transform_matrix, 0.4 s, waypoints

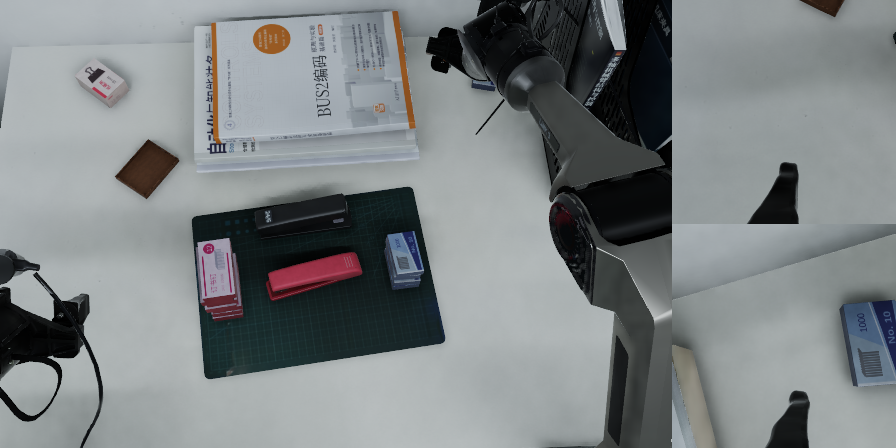R 540 -225 79, 46 -15 -87, -30 -95 1, 74. L 198 277 176, 61 -7 -79, -11 -99 0, 75. Camera -3 -10 854, 38 -2 -93, -3 -100 0
right matrix: 0.834 -0.298 0.465 0.540 -0.257 -0.954 -0.152 -0.225 0.489 0.008 -0.872 0.079; gripper: 0.074
left matrix: 0.783 -0.113 0.612 0.198 -0.087 -0.994 -0.073 0.277 0.616 0.004 -0.787 0.176; gripper: 0.075

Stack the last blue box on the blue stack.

right matrix: 0.829 -0.300 0.472 0.570 -0.261 -0.954 -0.149 -0.236 0.494 0.000 -0.869 0.017; gripper: 0.073
left matrix: 0.782 -0.113 0.613 0.198 -0.087 -0.994 -0.072 0.277 0.617 0.003 -0.787 0.176; gripper: 0.074
